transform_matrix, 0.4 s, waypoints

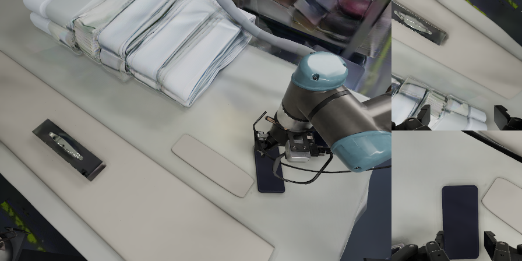R 313 -225 92, 0 0 -100, 0 100 0, 60. L 381 582 430, 49 1 -87, -1 100 1, 88. Camera 20 -53 686, 51 7 -85, 7 -100 -4
right matrix: -1.000 0.000 -0.001 0.313 0.000 1.000 0.001 -0.225 0.001 0.001 -1.000 0.092; gripper: 0.060
left matrix: -0.870 -0.005 0.493 0.381 -0.001 1.000 0.008 0.582 -0.493 0.007 -0.870 0.430; gripper: 0.088

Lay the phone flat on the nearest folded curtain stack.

right matrix: -1.000 -0.025 0.003 0.310 -0.025 1.000 0.003 -0.227 -0.003 0.003 -1.000 0.006; gripper: 0.088
